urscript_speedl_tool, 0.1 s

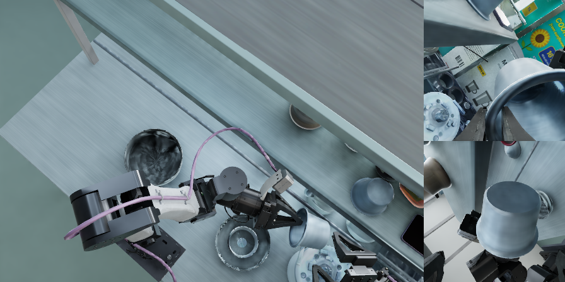R 226 806 27, -24 57 78, -28 73 -62, 88. L 184 885 105, 94 13 -33, -9 -82 -57, 12. Camera 1305, 0 95 31, 100 0 0

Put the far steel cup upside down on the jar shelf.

speedl(in_tool([0.002, 0.000, -0.003, 0.01, 0.02, 0.00]), a=5) # right
rq_move(1) # right
speedl(in_tool([0.000, 0.000, 0.000, 0.00, 0.00, 0.00]), a=5) # left
rq_move(255) # left
